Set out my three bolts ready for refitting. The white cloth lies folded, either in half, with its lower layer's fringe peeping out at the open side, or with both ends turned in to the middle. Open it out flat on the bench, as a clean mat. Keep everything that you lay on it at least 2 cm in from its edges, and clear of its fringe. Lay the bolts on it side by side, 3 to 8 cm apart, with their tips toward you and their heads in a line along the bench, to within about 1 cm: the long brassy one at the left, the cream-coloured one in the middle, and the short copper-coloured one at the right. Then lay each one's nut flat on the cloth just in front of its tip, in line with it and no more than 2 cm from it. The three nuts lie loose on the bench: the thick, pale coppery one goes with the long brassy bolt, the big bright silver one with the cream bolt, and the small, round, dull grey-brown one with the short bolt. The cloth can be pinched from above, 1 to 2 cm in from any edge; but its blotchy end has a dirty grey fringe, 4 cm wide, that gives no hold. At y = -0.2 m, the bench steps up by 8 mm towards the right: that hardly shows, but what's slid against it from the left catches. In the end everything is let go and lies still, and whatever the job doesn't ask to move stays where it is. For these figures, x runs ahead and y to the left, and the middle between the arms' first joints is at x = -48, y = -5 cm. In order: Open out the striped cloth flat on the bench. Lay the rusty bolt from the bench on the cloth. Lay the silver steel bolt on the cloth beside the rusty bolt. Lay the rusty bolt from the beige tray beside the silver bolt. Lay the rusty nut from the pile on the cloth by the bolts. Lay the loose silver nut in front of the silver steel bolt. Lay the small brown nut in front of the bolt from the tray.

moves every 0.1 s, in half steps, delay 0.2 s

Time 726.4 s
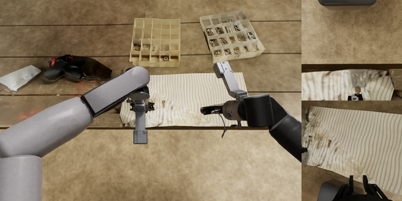C563 R547692338473587541596520521020e613636248 L492713345501599514400501500014e435621285

L522502503
L518502503
L516502503
L514500505502502500500
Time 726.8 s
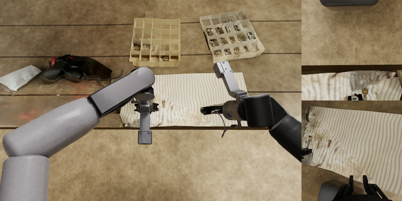C563 R547692338473587541596520521020e613636248 L495714345502599513400502501014e438622286

L514498505
L512498503
L510500503
L510500503
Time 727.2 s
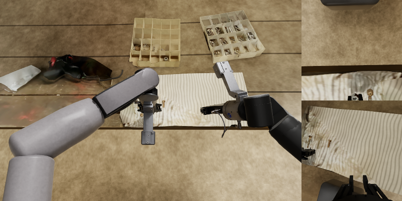C563 R547692338473587541596520521020e613636248 L498715345502599514400502502014e441623286

L510498503
L510498503
L508498504
L506500504
